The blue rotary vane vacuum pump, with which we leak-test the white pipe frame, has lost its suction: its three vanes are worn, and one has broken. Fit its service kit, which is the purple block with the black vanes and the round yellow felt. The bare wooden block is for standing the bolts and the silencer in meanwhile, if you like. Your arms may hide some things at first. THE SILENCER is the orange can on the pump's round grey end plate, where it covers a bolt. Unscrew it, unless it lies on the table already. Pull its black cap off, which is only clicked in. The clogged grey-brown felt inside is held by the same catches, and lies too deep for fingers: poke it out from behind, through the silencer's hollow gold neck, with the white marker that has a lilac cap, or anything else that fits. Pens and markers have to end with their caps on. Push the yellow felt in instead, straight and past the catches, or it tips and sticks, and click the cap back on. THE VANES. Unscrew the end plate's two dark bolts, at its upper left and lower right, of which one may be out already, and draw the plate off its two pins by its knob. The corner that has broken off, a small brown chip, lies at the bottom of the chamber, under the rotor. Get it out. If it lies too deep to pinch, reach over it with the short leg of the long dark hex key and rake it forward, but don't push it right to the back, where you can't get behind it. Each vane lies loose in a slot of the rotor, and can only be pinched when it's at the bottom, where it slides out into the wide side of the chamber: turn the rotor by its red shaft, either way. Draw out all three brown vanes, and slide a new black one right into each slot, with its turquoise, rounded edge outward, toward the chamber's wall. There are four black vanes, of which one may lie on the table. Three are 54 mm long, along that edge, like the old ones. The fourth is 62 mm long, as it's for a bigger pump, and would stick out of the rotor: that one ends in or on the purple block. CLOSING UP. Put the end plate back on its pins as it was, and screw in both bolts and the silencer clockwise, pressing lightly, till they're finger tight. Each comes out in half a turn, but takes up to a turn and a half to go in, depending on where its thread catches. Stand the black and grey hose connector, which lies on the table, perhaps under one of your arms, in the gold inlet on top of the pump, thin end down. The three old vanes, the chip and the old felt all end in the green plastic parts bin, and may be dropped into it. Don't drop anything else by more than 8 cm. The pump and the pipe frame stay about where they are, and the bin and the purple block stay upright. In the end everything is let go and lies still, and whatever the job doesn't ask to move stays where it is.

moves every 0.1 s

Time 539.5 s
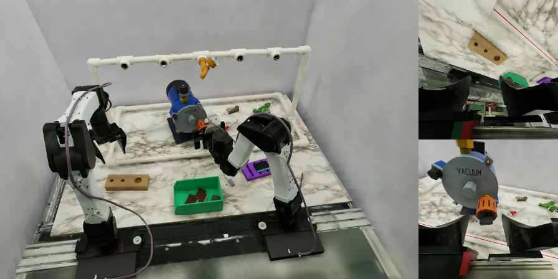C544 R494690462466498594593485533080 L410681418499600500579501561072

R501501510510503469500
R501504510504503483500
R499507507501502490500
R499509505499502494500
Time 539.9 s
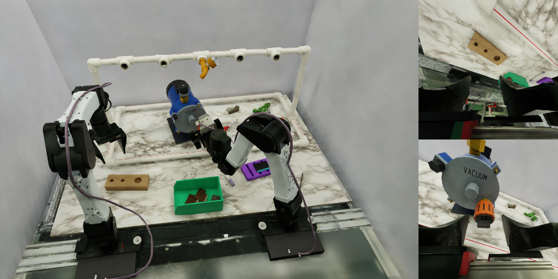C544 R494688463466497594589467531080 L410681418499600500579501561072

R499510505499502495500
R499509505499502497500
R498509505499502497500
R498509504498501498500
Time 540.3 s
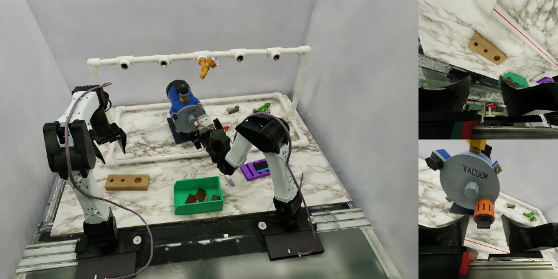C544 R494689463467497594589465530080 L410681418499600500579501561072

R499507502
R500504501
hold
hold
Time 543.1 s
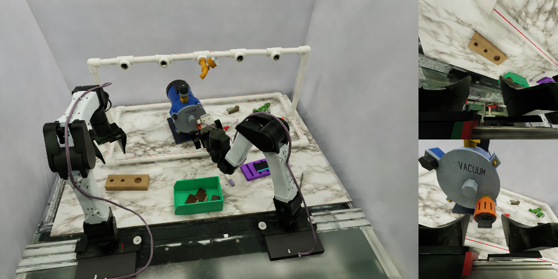C544 R494691464468500595591474531078 L410681418499600500579501561072

hold
hold
R503498488
R507498479
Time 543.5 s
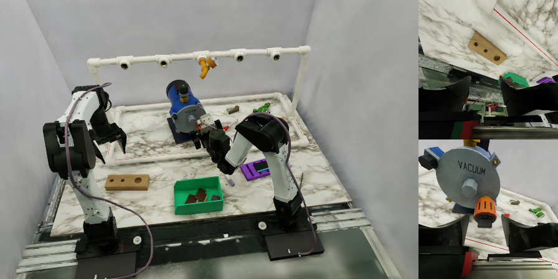C544 R494691464468500595591474531078 L410681418499600500579501561072

R510499476
R511495474
R510485478502500502500
R510479481503501504500
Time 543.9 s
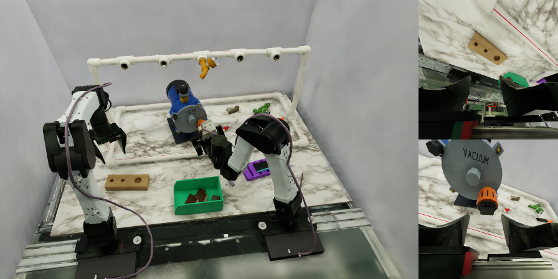C544 R496693457468502595591473532078 L410681418499600500579501561072

R509480483503501503500
R508485485
R509489486
R509490487
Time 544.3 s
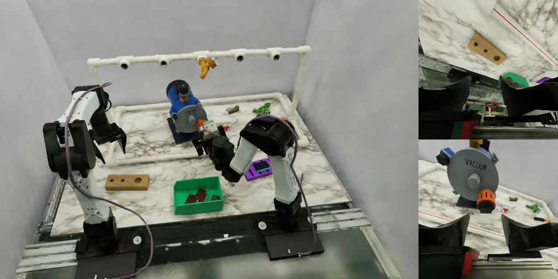C544 R497690454468500595591474531078 L410681418499600500579501561072

R509490487
R508490487
R507492489
R506495492
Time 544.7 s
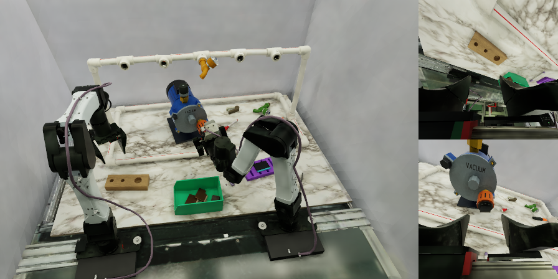C544 R498688451468499595592474530078 L410681418499600500579501561072

R506497494
R506498494
R505498494
R505498494
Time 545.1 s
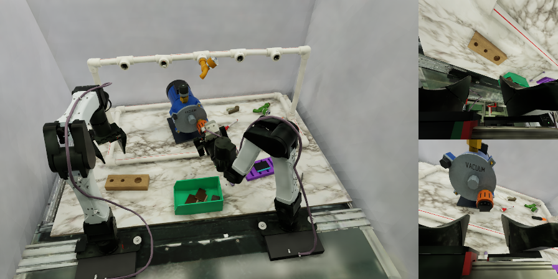C544 R498688451468499595592474530078 L410681418499600500579501561072

R504497495
R502498497
hold
R500503499
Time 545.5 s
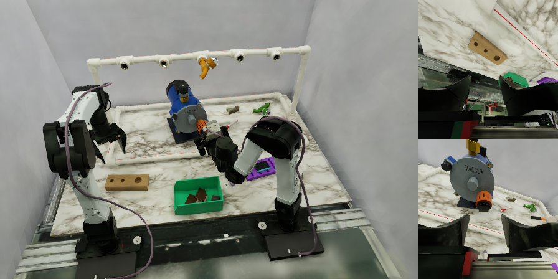C544 R499686450469498595592475530078 L410681418499600500579501561072

R500504500
R500504500
R500503500
R500502500
R500502500
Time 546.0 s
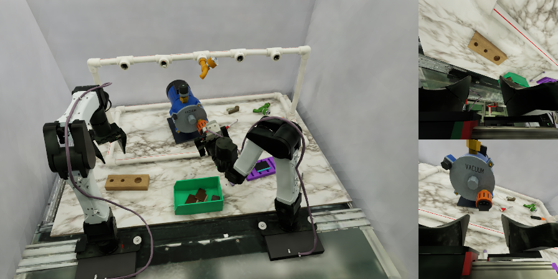C544 R499687450468499595592474530078 L410681418499600500579501561072

hold
hold
hold
hold
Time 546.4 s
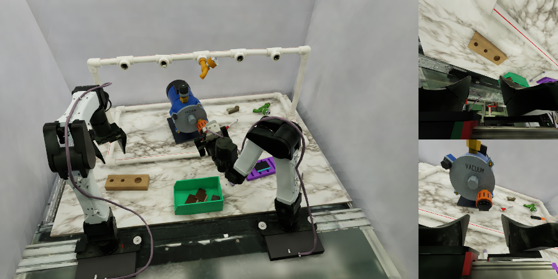C544 R499687450468499595592474530078 L410681418499600500579501561072

hold
hold
hold
hold
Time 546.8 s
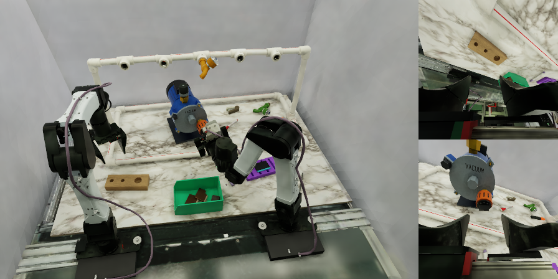C544 R499687450468499595592474530078 L410681418499600500579501561072

hold
hold
hold
hold
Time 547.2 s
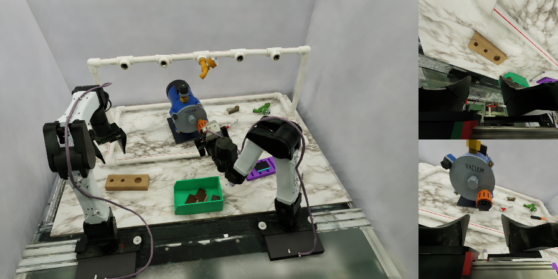C544 R499687450468499595592474530078 L410681418499600500579501561072

done
